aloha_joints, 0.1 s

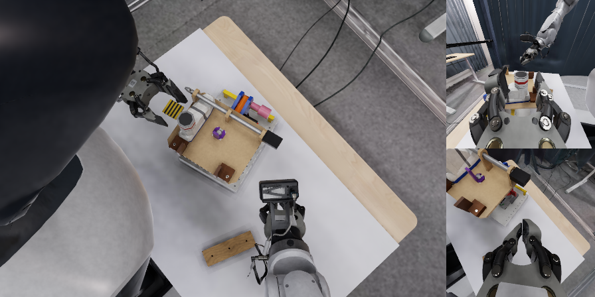R joints -19 -15 -26 -119 -36 8 -4, 329 -151 216, 52 65 -55, 80 -60 4, 0. L joints 28 -37 35 -89 49 0 73, 262 106 291, 24 -95 22, -96 -26 -5, 52. Camera 142 -192 1115, 17 20 -96, 76 -65 0
[0.489, -0.650, 0.608, -1.558, 0.864, 0.000, 1.280, 0.44, -0.328, -0.261, -0.451, -2.079, -0.633, 0.138, -0.075, 0.00]

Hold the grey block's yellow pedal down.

[0.433, -0.487, 0.604, -1.695, 0.901, -0.046, 1.075, 0.43, -0.282, -0.368, -0.468, -1.986, -0.741, -0.076, -0.014, 0.00]
